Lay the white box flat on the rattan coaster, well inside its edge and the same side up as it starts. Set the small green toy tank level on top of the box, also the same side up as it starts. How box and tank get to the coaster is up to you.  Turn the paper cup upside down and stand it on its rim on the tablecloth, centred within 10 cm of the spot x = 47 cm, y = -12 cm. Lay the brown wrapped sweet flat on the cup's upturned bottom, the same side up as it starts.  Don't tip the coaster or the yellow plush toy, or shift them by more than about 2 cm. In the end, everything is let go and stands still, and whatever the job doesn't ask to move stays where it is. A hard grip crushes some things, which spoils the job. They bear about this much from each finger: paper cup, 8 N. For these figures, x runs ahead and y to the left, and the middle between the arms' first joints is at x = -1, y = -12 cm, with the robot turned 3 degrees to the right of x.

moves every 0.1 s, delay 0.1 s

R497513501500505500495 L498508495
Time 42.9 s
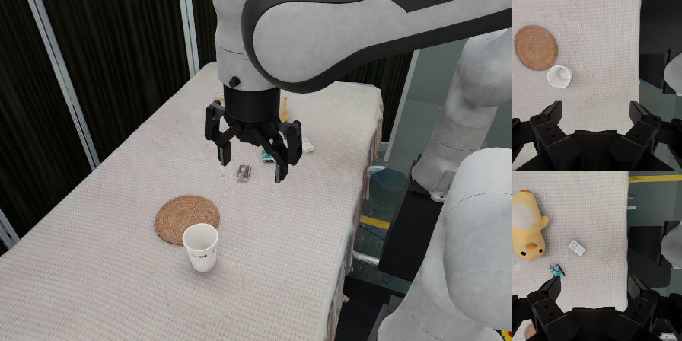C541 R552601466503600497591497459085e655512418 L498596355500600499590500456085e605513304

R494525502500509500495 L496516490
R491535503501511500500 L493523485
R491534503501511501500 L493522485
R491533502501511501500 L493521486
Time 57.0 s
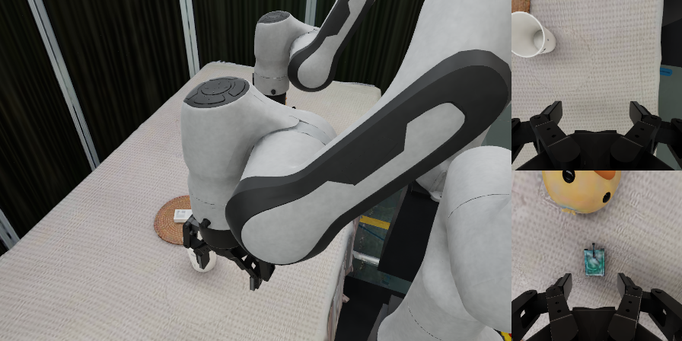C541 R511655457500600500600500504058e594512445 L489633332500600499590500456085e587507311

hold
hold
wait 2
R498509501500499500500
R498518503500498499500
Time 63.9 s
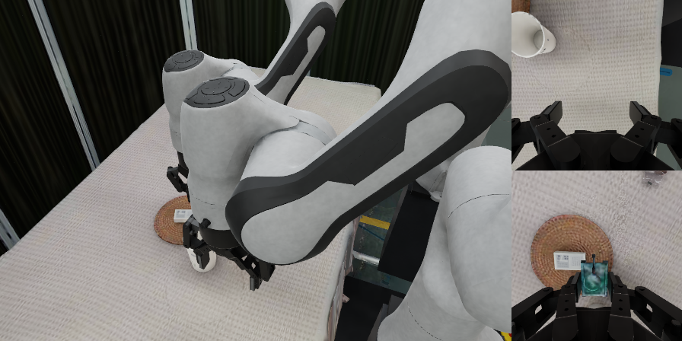C541 R470652396500600500600500505033e566531432 L489633332500600499590500456085e587507311

hold
R488503501500502499490
R477507503
R480507502
R486510501500501500490
R490510500
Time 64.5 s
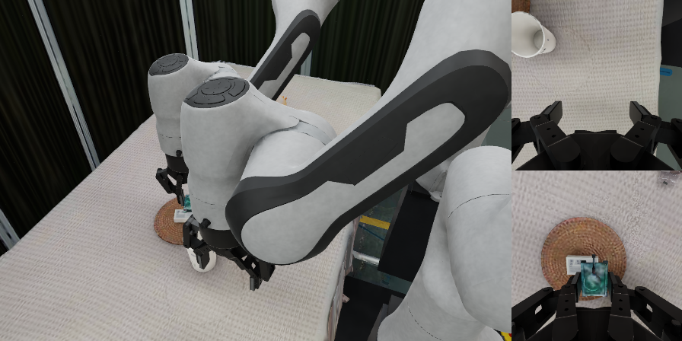C541 R464655397501600499600499503033e562536432 L489633332500600499590500456085e587507311

R486512501501502501490
R488512502
R493508500
R496507499
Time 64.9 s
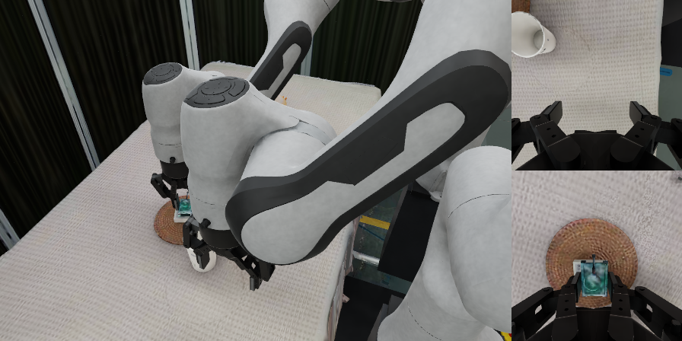C541 R460659398500600500600500501033e559540431 L489633332500600499590500456085e587507311

R498508500
R497508501
R497508500
R498507500
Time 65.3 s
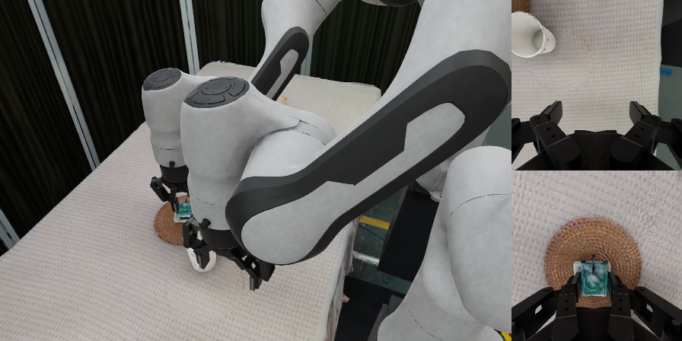C541 R459662398501600500600499501033e557542431 L489633332500600499590500456085e587507311

R498505500500500500525
R498502500500500500525
R498501500500500500525
R499501500500500500517
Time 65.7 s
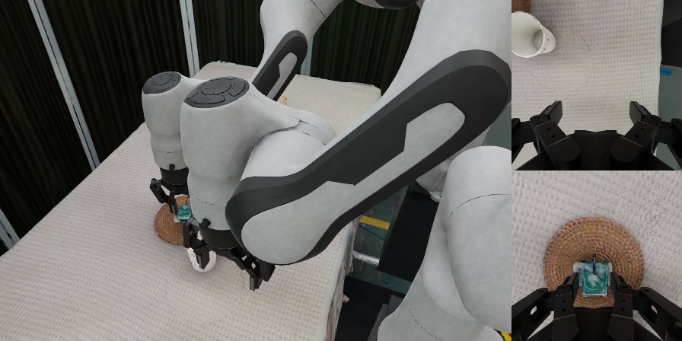C541 R459663398501600500600499501046e557543431 L489633332500600499590500456085e587507311

R499501500500500500508
hold
hold
hold
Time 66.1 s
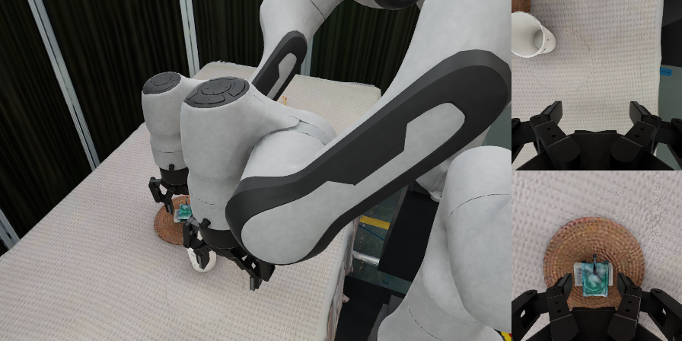C541 R459664398501600500600499501058e557543431 L489633332500600499590500456085e587507311

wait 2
R500488500
R500475500
R504465503
R508466505
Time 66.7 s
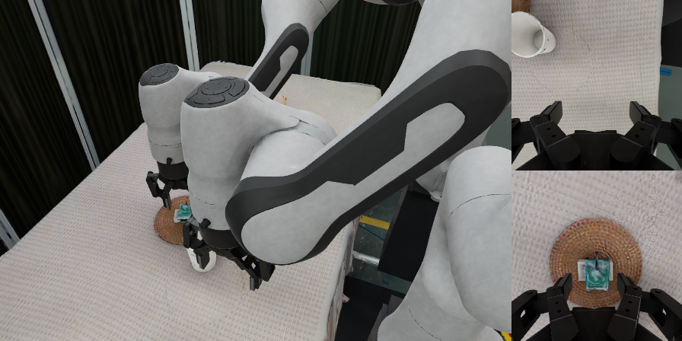C541 R458657398500600500600500501058e559540431 L489633332500600499590500456085e587507311

R516475512
R520480516
R525486520
R526489520
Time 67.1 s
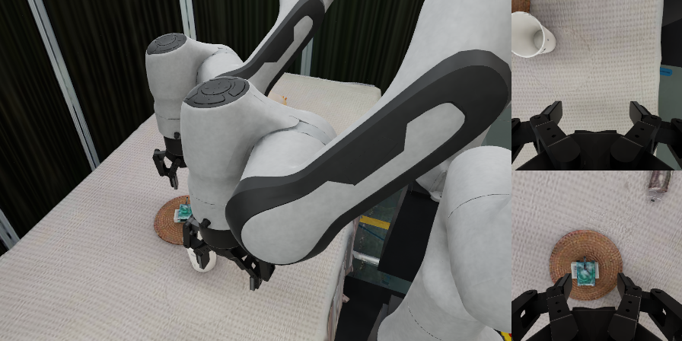C541 R464646403501600501600499501058e566531433 L489633332500600499590500456085e587507311

R527492520
R526492520
R526491520
R526491521
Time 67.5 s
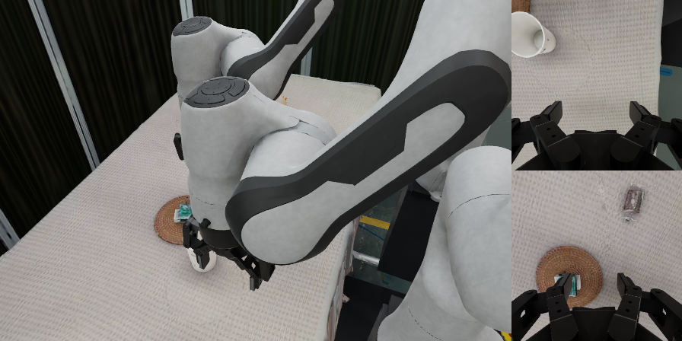C541 R475642412501600501600499501058e576522436 L489633332500600499590500456085e587507311

R526491521
R526491521
R527492520
R527491520
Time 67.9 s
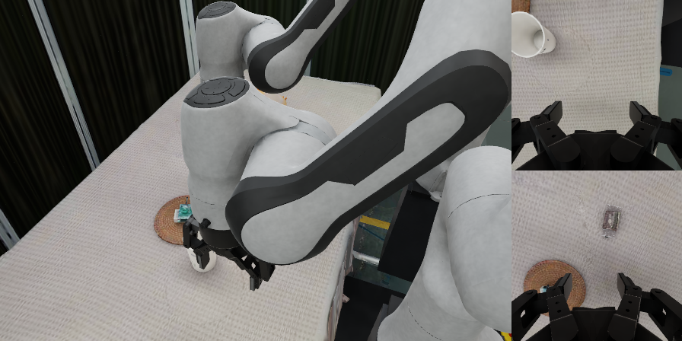C541 R486638422501600500600499501058e587515436 L489633332500600499590500456085e587507311

R526491520
R525491520
R525492521
R526492521
